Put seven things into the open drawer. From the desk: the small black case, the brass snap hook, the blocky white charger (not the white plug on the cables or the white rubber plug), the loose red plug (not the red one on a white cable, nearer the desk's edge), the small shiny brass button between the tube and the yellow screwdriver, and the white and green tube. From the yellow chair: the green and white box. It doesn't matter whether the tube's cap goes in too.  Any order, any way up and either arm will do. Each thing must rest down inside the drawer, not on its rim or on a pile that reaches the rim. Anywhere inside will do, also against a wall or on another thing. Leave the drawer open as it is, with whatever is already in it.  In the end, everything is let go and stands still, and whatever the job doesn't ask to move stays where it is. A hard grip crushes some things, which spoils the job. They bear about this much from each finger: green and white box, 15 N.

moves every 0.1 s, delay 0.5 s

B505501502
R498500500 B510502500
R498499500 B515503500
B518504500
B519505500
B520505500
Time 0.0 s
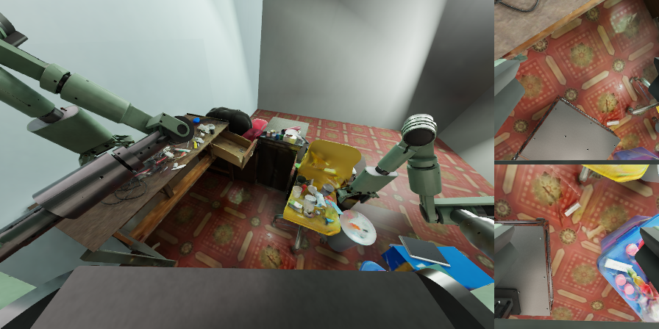C543 R611638333499600503600501499076e656612308 L391587343501595532578479559077e440558343 E500543

B520505499
B520505499
B520505499
B519505499
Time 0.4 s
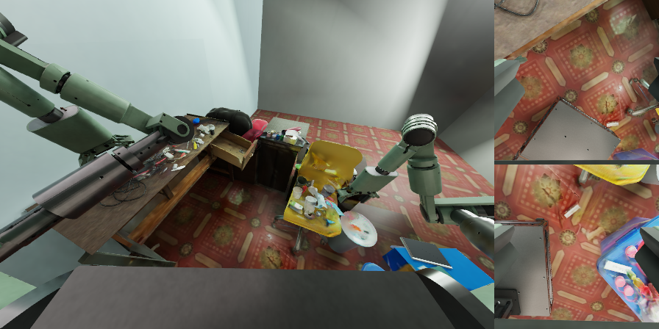C543 R610636333499600503600501499076e655609307 L390584343501595532578479559077e438555343 E500543

B519505499
B519505499
B520505499
B520505499
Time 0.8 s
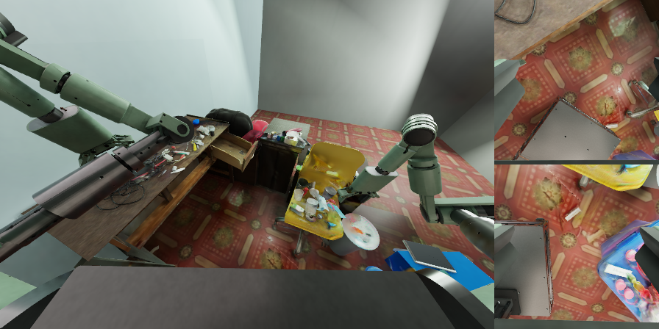C543 R612634334499600503600501499076e657607308 L392582343501595532578479559077e440553343 E500543

B520505499
B520505499
B520505499
B520505499
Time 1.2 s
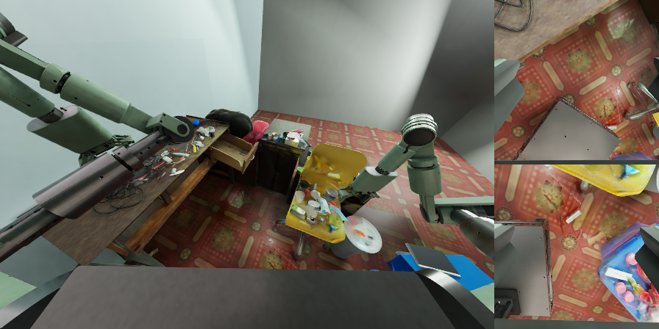C544 R612636331499600503600501498076e657610305 L392585341501595532579479558077e440556341 E500543

B519505498
B519505498
B519505499
B520505499
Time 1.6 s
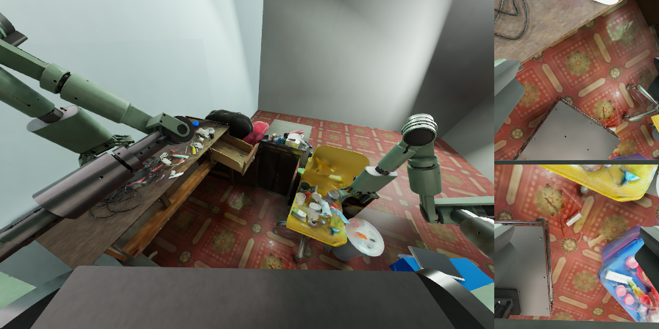C543 R610634332499600503600501498076e655607306 L390582342501595532579479558077e438553342 E500543

B520505499
B520505499
B520505498
B520505498
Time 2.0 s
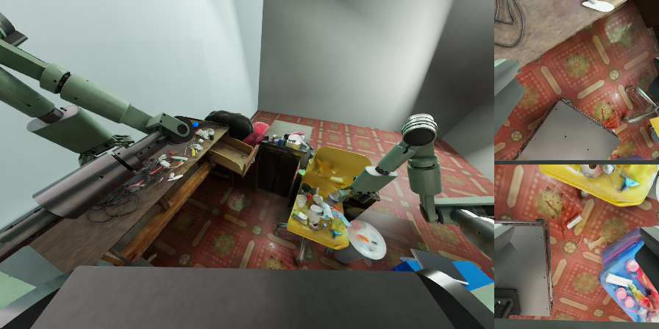C544 R609637331499600503600501500076e654610306 L389585339500595532578479559077e437556339 E500543

B520505498
B519505499
B519505499
B519505499
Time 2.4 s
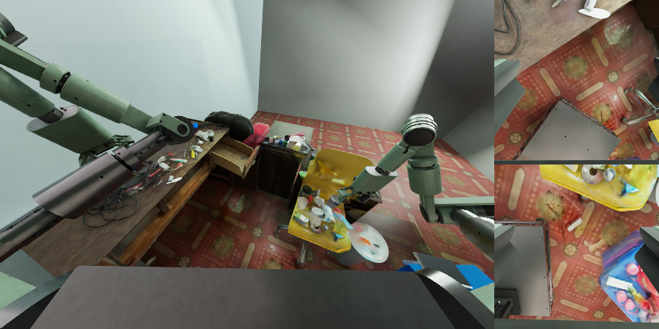C544 R610635331499600503600501499076e655608305 L390583340501595532578479559077e438554340 E500543

B520506498
B520506498
B520506498
B520505499
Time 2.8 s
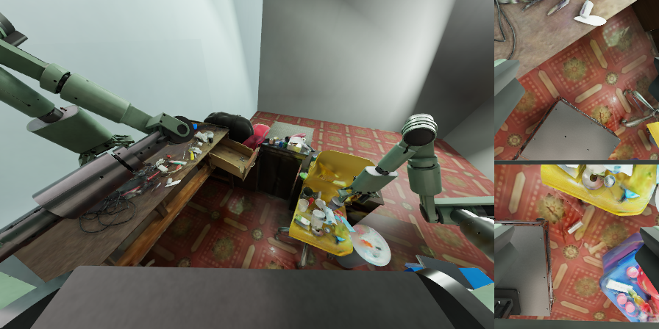C544 R609636330499600503600501498076e653610303 L389585342501595532579479558077e437555342 E500543

B520505499
B520505499
B519505498
B519505499
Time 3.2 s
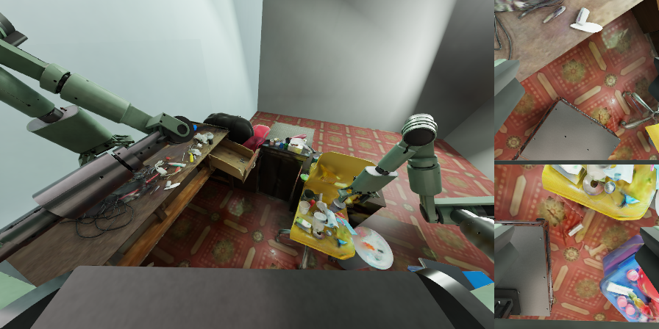C545 R606638329499600503600501497076e650611302 L386586342501595532579479557077e434557341 E500543

B519505499
B520505499
B520505498
B520505498
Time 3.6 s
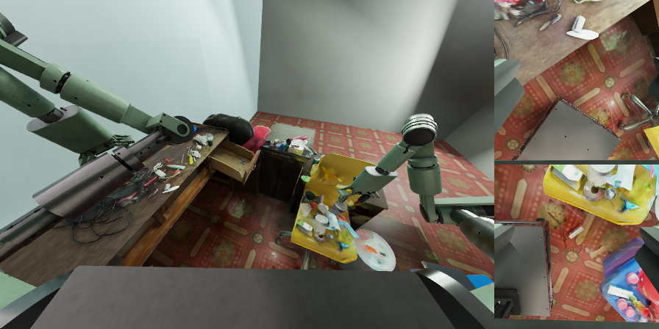C543 R613634332499600503600501499076e657607306 L392582342501595532578479559077e441553342 E500543

B520505498
B520505499
B520505499
B520505499
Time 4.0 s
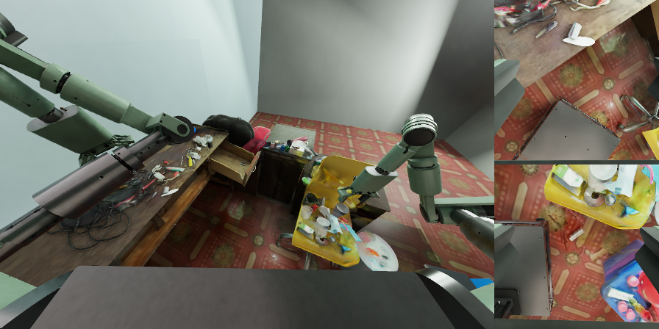C544 R614637333499600503600501499076e659611307 L394586343501595532578479559077e442557343 E500543

B519505499
B519505499
B519505498
B519505498
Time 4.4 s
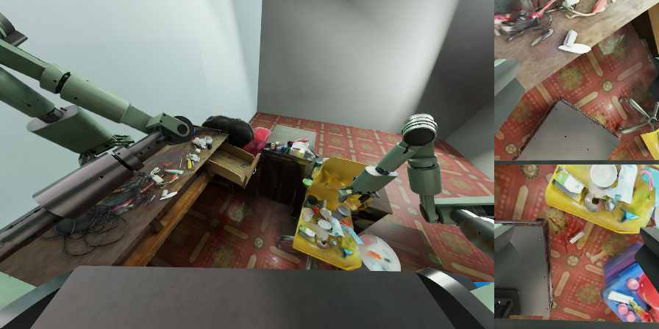C543 R611634333499600503600501499076e656608307 L391583341500595532578479559077e439554341 E500543

B520505498
B520505499
B520506499
B520506499
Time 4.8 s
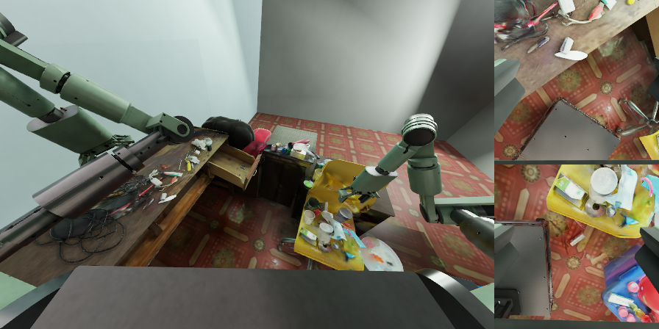C544 R613638333499600503600501498076e658611306 L393586343501595532579479558077e441557343 E500543

B520506498
B520505498
B520505499
B519505499
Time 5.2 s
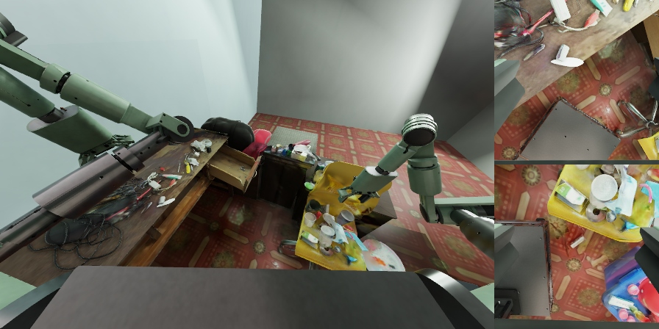C543 R611636333499600503600501499076e656609307 L391584342501595532578479559077e440555342 E500543

B519505499
B519505499
B520505498
B520505498
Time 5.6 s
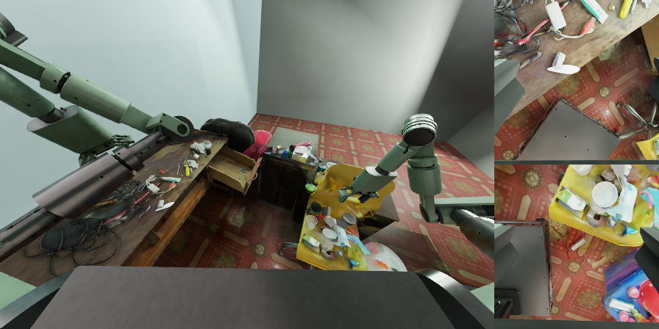C543 R611635332499600503600501498076e656609306 L391583343501595532579479558077e440554342 E500543

B520505498
B520505499
B519505499
B519505499
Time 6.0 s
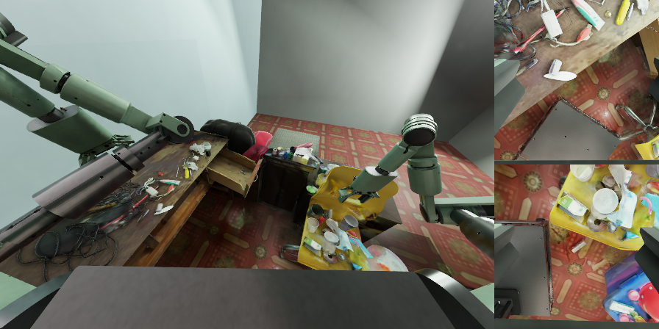C543 R609631331499600503600501498076e653604305 L388579342501595532579479558077e437550342 E500543

B519505499
B520505499
B520505498
B520505498
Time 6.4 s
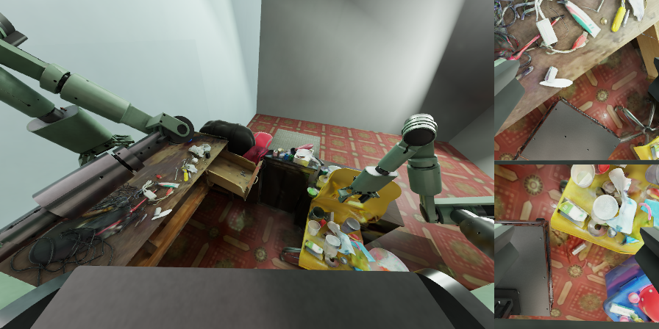C543 R612636335499600503600501498076e657610309 L392585345501595532579479558077e440556345 E500543

B520505498
B520505499
B519505499
B519506499
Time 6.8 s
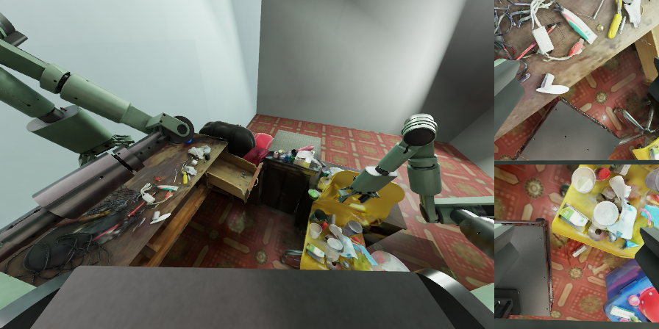C543 R613636330499600503600501499076e657609304 L393584341501595532579479558077e441555341 E500543

B519506499
B520505498
B520505498
B520505499
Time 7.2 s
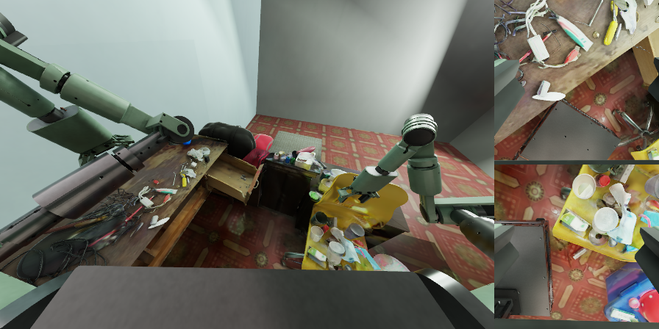C543 R611632336499600503600501499076e656606311 L391581345500595532578479559077e439552345 E500543

B520505499
B520505499
B520505498
B519505498
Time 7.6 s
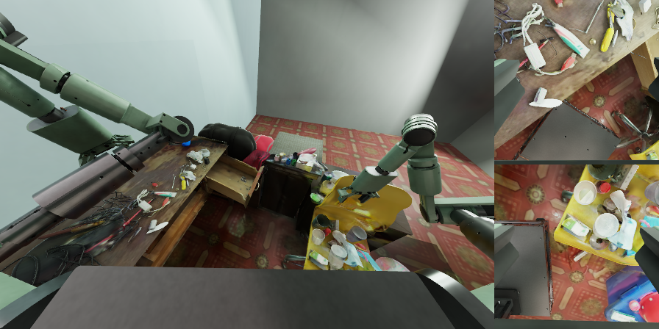C543 R608632333499600503600501498076e652605307 L387580343501595532579479558077e436551343 E500543

B519505498
B519505499
B519505499
B520505499
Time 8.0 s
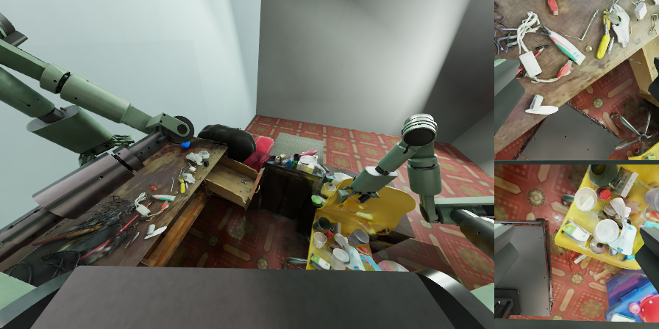C543 R615634334499600503600501497076e659607308 L395582347501595532579479558077e443553346 E500543

B520506499
B520506499
B520506498
B520505498
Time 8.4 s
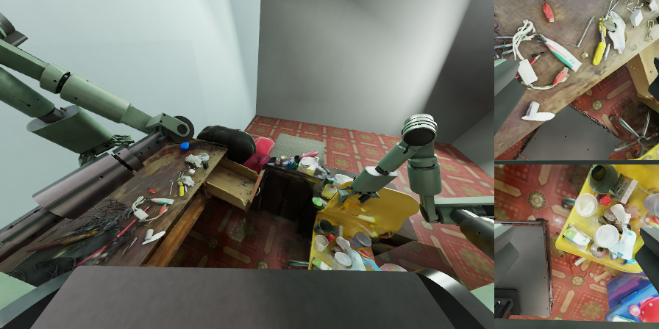C543 R612632336499600503600501499076e656605310 L391580346501595532578479559077e440551346 E500543

B520505498
B515504499
B510503499
B505502500
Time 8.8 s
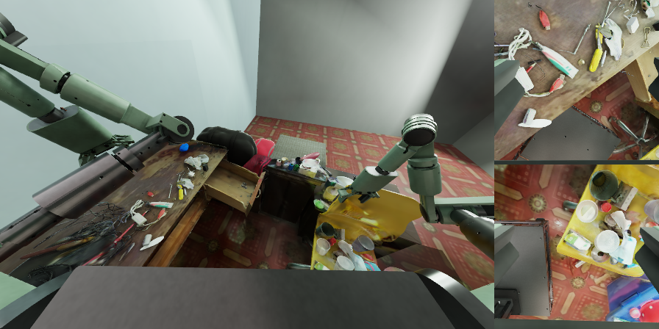C543 R612633334499600503600501500076e657607309 L391582342500595532578479559077e440553342 E500543

hold
hold
hold
L503506505499508501500
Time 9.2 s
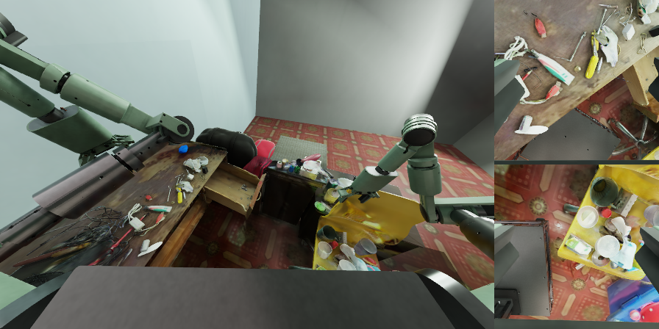C544 R613634330499600503600501498076e658607304 L393582341501595532579479558077e442553341 E500543

L507513510499517503500
L510519515499524504495e520511489
L512523518498529505495e522512487
L514523519497531505494
L513524519497530505500
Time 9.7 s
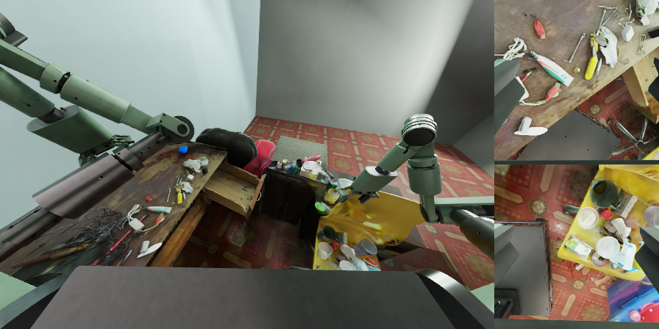C544 R613634330499600503600501498076e658607304 L393583342501595532580480556077e442554340 E500543

L512524519498530505500
L512524518498530505500
L512524518497530505494
L512524519497530505494
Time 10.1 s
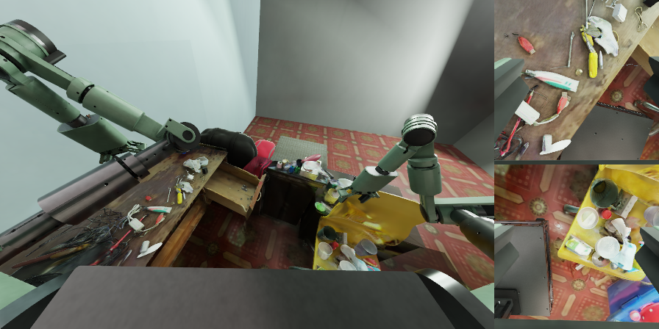C544 R613634330499600503600501498076e658607304 L397590347506595529595486528073e448558337 E500543

L512524519498530504493
L512525518498530505500
L511525518497530505500
L512525518497530505500
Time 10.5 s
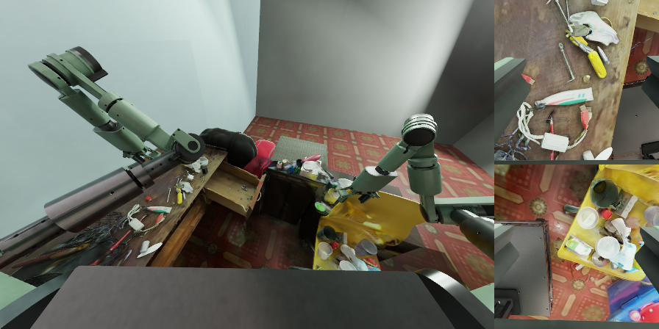C544 R613634330499600503600501498076e658607304 L404601357510597521597495476070e452569333 E500543

L512524519498530505494
L511525518498531505494
L511524518498530505494
L511524518497530505500
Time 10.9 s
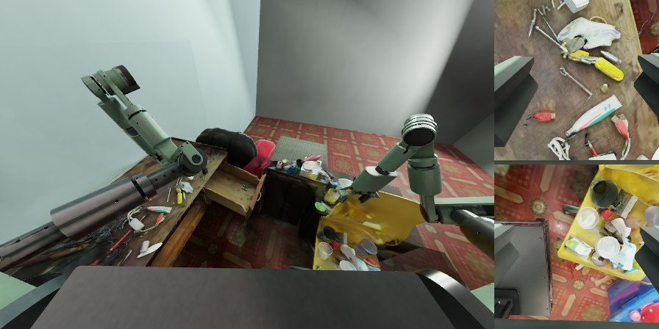C544 R613634330499600503600501498076e658607304 L409612365510599512575500434063e451580330 E500543

L510526517497528505500
L509527515498527505500
L506526509499515503500
L503525504
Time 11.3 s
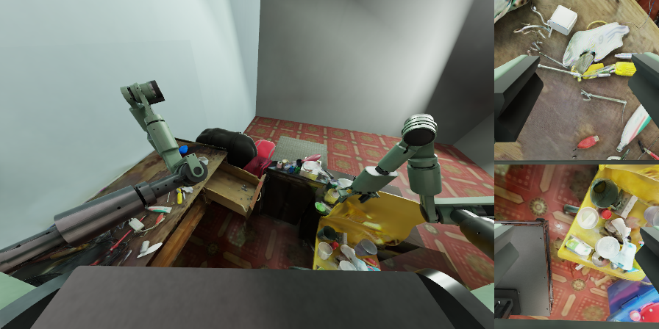C544 R613634330499600503600501498076e658607304 L415622373506600505537502407057e448589327 E500543

L501514501
L500503499
hold
hold
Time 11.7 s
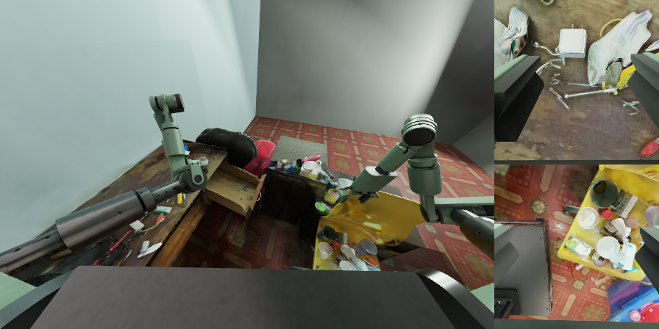C544 R613634330499600503600501498076e658607304 L419633380500600500497500400056e446595325 E500543

hold
L501509503500502500495
L501517506500504500495
L500521504500503500492
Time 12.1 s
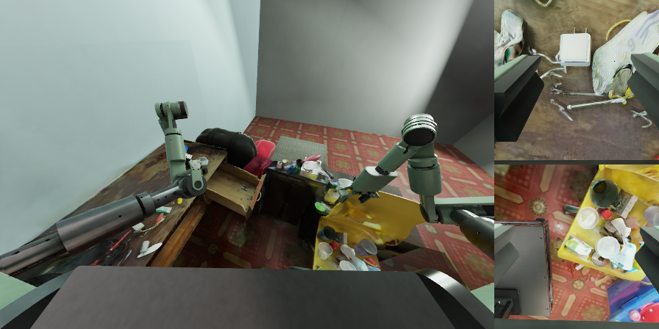C544 R613634330499600503600501498076e658607304 L419638381500600500495500400056e444599323 E500543

L501523503500502499492e490517493
L501520501500501500493e488516494
L499516500
L499509500500500500492
L500502500500500500495
L500500500500500500492
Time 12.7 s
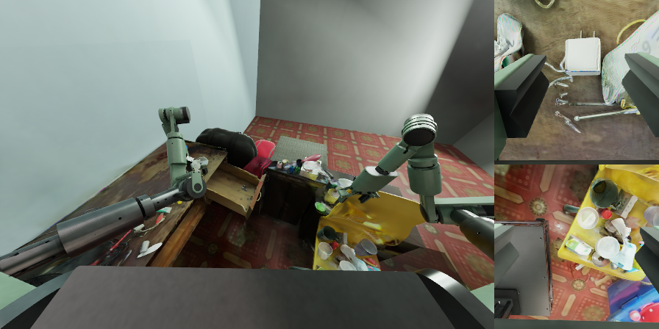C544 R613634330499600503600501498076e658607304 L420645382500600500491500400048e443602322 E500543

L500500500500500500492
L500500500500500500495
L500500500500500500492
L500500500500500500492
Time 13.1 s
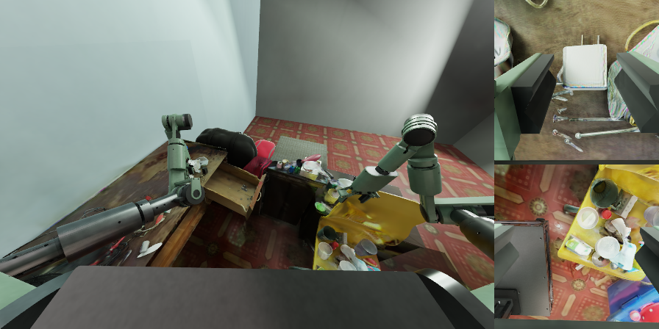C544 R613634330499600503600501498076e658607304 L420651382500600500490500400038e440606320 E500543

L500500500500500500492
L500500500500500500492
L500500500500500500495
L500500500500500500495
